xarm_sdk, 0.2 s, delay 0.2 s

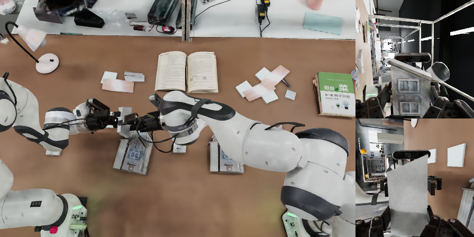R 327 242 241, -2 93 -37, 1 -37 -93, 62. L 365 248 237, 2 -93 36, 0 36 93, 73. Camera 1 4 1129, 38 2 -93, 3 -100 -1
right.set_servo_cartesian([326.8, 241.9, 241.5, -111.9, -0.1, 1.4])
right.set_gripper_position(607)
left.set_servo_cartesian([365.2, 248.1, 237.1, 69.0, 0.3, 1.1])
left.set_gripper_position(714)

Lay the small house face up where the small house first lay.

right.set_servo_cartesian([326.6, 241.7, 241.7, -111.8, -0.1, 1.4])
right.set_gripper_position(218)
left.set_servo_cartesian([368.2, 247.6, 238.2, 68.8, 0.2, 1.6])
left.set_gripper_position(230)
